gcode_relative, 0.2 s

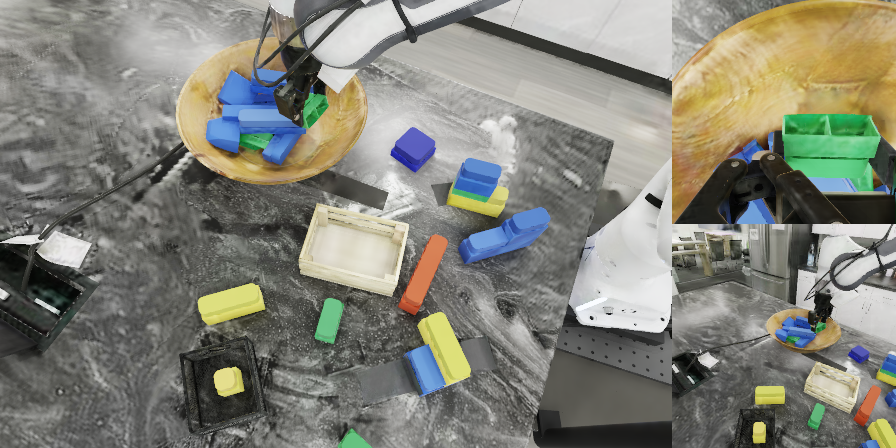R 588 -55 115, 1 -1 -100, 27 96 -1, 63. Camera 385 428 697, 13 -43 -89, -95 -31 1

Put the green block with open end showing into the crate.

G91 G1 X0.1 Y0.5 Z0.5 A0.3 B0.0 C0.0 S22.5
